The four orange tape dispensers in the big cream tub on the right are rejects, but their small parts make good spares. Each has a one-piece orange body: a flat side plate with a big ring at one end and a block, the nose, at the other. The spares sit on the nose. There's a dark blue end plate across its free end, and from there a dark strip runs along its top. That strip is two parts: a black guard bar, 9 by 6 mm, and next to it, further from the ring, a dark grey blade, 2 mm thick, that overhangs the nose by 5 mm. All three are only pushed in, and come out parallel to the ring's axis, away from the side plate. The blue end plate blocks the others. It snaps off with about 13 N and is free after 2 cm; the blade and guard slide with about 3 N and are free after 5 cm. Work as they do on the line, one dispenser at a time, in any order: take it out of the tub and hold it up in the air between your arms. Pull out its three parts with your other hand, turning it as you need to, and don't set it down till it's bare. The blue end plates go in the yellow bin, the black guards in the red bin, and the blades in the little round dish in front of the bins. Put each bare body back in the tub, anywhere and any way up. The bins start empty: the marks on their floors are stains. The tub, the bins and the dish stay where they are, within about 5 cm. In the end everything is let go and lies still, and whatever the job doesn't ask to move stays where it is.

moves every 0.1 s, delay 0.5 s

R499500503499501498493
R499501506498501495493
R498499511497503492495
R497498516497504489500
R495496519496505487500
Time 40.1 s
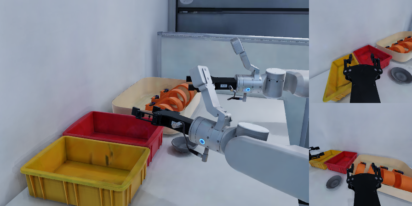C520 R527578500400499503503495600071e673580489 L493575434424497565563525574070e604579339

R495495522495505485500
R495494521495505485500
R494493522495505486500
R493494521495505486500
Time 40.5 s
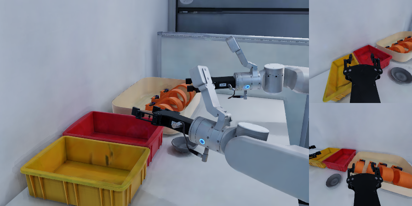C520 R527580502401510506506498600065e672580489 L493575434424497565563525574070e604579339

R493495522495506486500
R493495521495506486500
R493495520495505486500
R492494521494505486500
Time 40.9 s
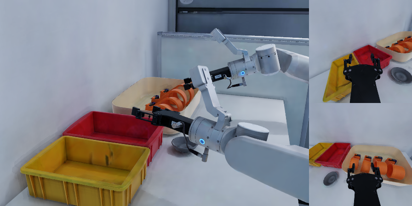C520 R526582511408538511514505599065e662579492 L493575434424497565563525574070e604579339

R492495521494506485500
R495497526497506484500e480453558
R497499526498505484500e480454548
R499498527499505486500e481461534
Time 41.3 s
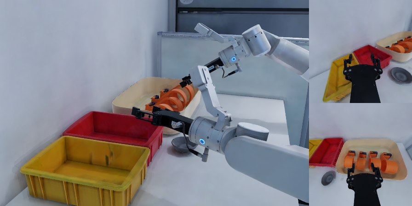C520 R525583520420559514523507597065e649575497 L493575434424497565563525574070e604579339

R498494524500504491500
R497496514499502493500
R498499510499502494500e489479512
R498498511499503494500
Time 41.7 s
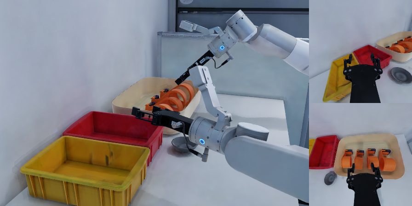C520 R522583523432572512529512595065e640566507 L493575434424497565563525574070e604579339

R499498510500502496500
R497498506499501496500e493483508
R498500505498501495500e492480510
R500497510501502497500
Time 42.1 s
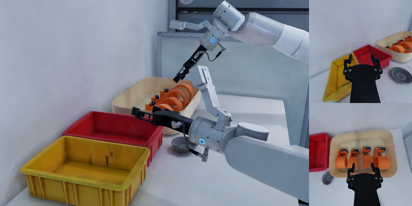C520 R522583530443581512535511593065e634555516 L493575434424497565563525574070e604579339

R500497506
hold
hold
hold
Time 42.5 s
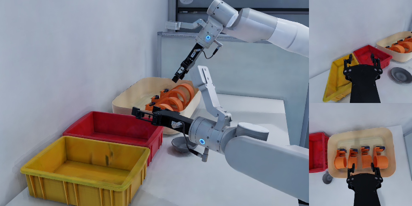C520 R521583532450586511538511592065e631549519 L493575434424497565563525574070e604579339

R504498507
R508497514
R514496523
R516496527500502500500e519483520
R512498521e515482518
R510496519
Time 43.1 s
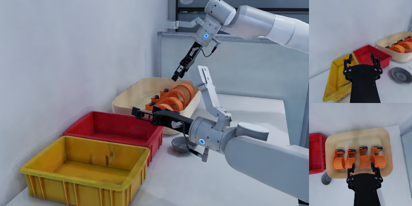C520 R522583534451586512539509592065e630546521 L493575434424497565563525574070e604579339

R509496515
R510497516
R508498513e510484511
R506499511e510481512
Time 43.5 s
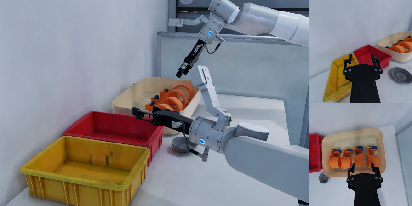C520 R526582541451586512540510591065e635543525 L493575434424497565563525574070e604579339

R506497513
R505497509
R505499507
R505499507e506487506
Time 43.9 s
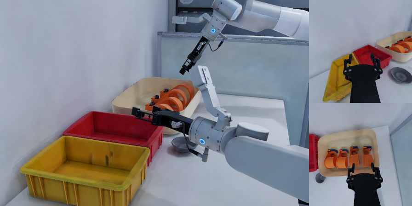C520 R530581546451586512540510591065e639539528 L493575434424497565563525574070e604579339

R504500506e506484507
R503498507
R501498504
hold
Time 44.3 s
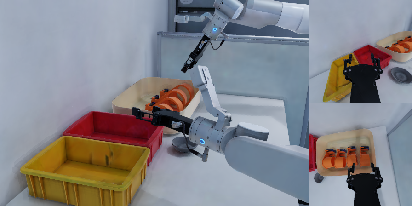C520 R532580550451586513540510591065e642534531 L493575434424497565563525574070e604579339

hold
hold
hold
R498508501500501500500
